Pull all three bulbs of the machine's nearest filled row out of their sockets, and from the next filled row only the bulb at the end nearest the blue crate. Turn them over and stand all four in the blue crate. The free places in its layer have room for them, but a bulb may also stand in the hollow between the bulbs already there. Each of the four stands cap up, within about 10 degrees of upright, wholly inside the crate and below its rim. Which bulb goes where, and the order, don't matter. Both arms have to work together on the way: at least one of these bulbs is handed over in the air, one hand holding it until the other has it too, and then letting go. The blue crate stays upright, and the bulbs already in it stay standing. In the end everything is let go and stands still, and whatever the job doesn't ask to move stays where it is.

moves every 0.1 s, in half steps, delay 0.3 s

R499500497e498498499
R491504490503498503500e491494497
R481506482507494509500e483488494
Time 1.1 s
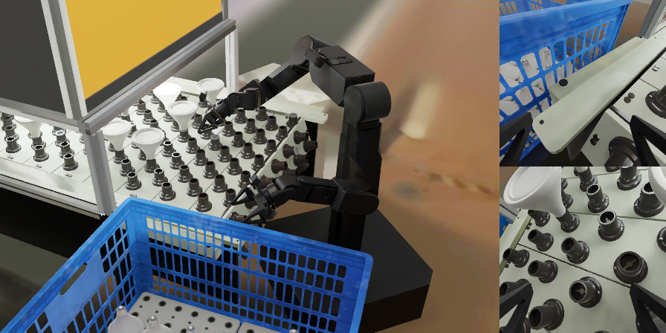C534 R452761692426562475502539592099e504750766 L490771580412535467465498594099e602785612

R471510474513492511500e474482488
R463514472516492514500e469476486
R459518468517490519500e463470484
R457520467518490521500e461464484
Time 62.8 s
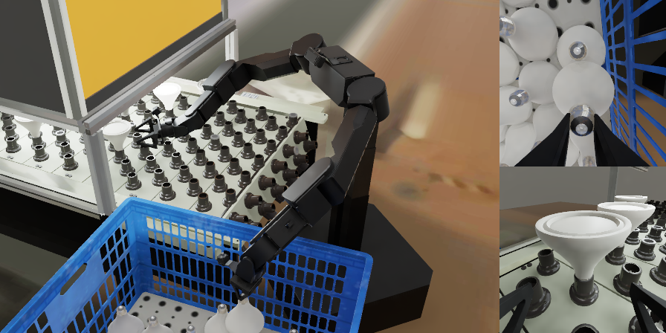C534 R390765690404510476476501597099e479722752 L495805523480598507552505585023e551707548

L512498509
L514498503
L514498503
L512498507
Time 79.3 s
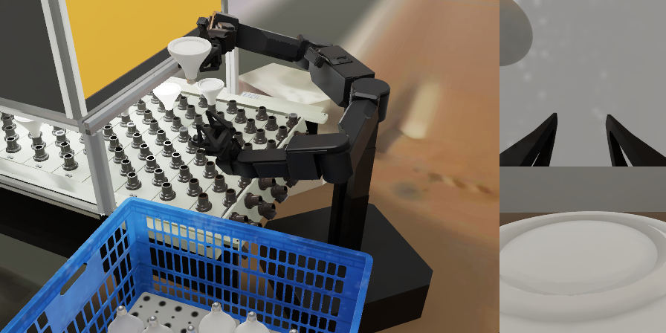C534 R459653598459512409409500541066e477659717 L469673566459410487454533417049e557685545

R538470467497492501500 L519494564481512510500e496524501
R525476477 L509502544487508506500e501536498
R520482482497496501500 L511504528495506507500
R517482483 L508508535490506505500
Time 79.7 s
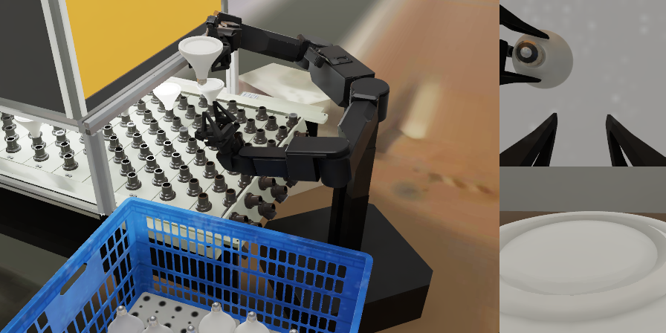C534 R468650592466512407406500534066e478657712 L473670576466406502448517417049e557688544

R520482482497496501500 L510500538490506505500
R522482480 L510502536492506505500e500532500
R514482486500498500500 L508504531492506504500e503540499
R511484487 L507508522499506504500
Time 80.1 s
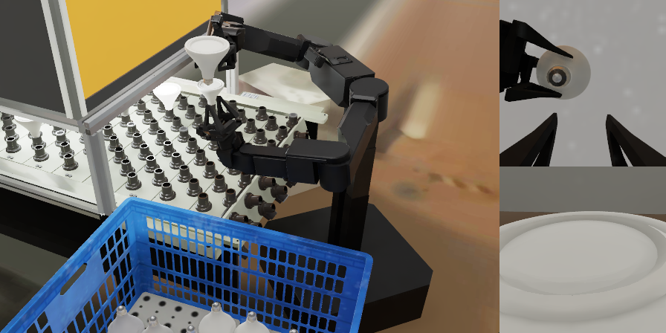C534 R472649589469511405405500531066e479656709 L475670581471405509445509417049e558692544

R509482488497498501500 L506508525495506502500
R511484487 L507502526494506504500
R509484486 L509502529492506504500e500526500
R506486489 L505502521495504502500e500528500
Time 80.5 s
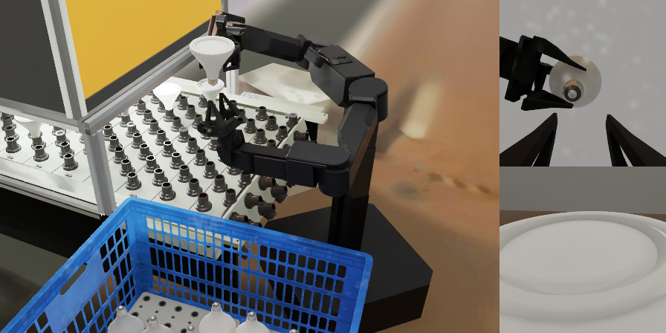C534 R475648587472512405404500528066e480655707 L476669585474404514443504418049e558696544

R505486493 L502508511
R499486496 L500510511
R499486496 L500508511
R499486496 L500508511
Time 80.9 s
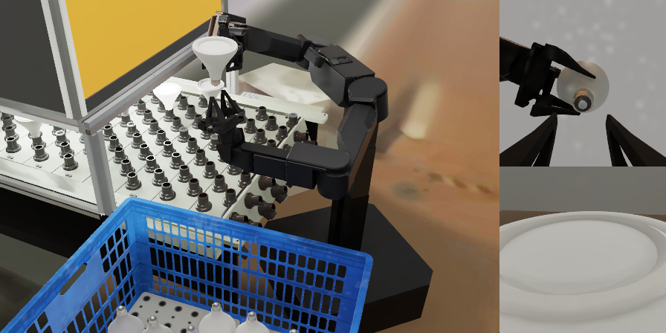C534 R477648585473511404404500527066e480655706 L477668587477404517442500418049e558698544

R499486496 L500508511
R501490496 L501508509
R501496498 L502506507
L501502504
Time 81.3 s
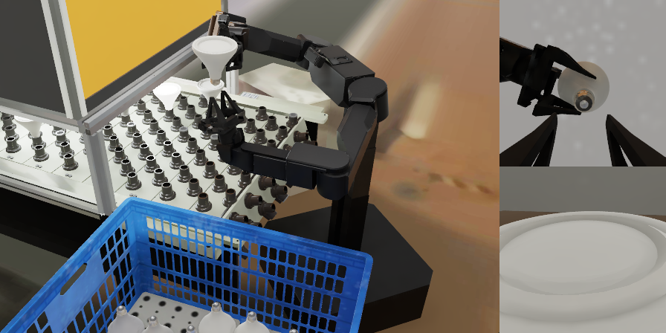C534 R477647585472511404404500528066e480655706 L477668588477404517442500419049e558699544

hold
hold
hold
hold
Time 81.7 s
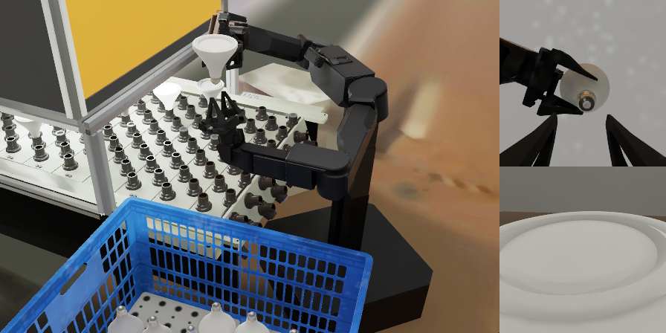C534 R477646585472510405404500528066e480654705 L477669589477404517441499419049e557699544

L495478496502500501500
L490456492504500501500
L493446491
L497444490502498505500
L498452487e503498499
L498458489e503502499
L500472487
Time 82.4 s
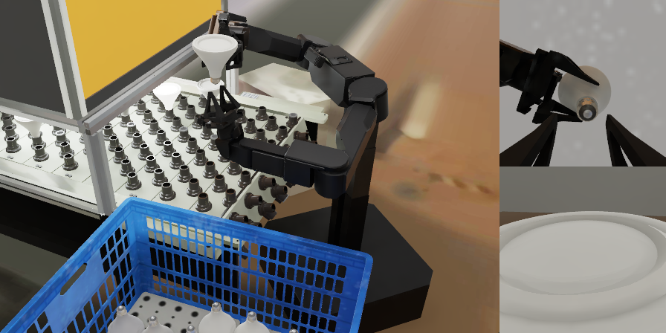C534 R477646585472510405404500528066e480654705 L477664589477404517440500420049e557698544

L495494492
L495498492503500499494
L495498492503500499494
L493498489503498499488
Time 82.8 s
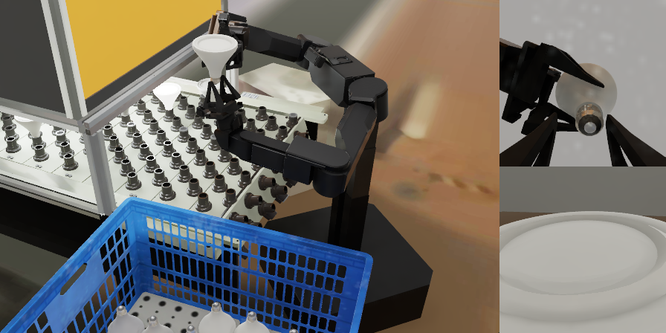C534 R477646585472510405404500528066e480654705 L477657589479404517441499420049e557697544

L493498489503498499488
L495498490502498501488
L496498492500498500488
L499498497500498500488
